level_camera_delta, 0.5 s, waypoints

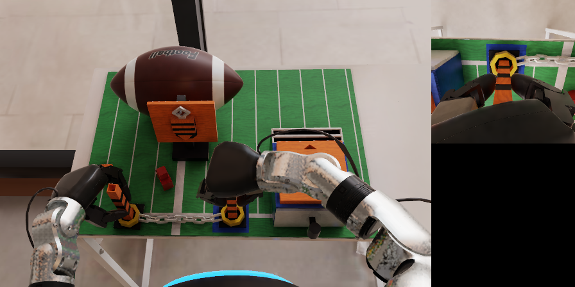R -9 681 301, 1 100 -1, -100 1 1, 15, tips -12 74 126, -12 98 124, -48 44 59. L -204 702 301, 51 86 -8, 11 2 99, 15, tips 7 76 122, 9 99 128, 47 44 55. Camera 757, -5 85 52, 100 5 0

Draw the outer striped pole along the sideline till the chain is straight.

R501500499500500500485m500500500 L484500503500499499485
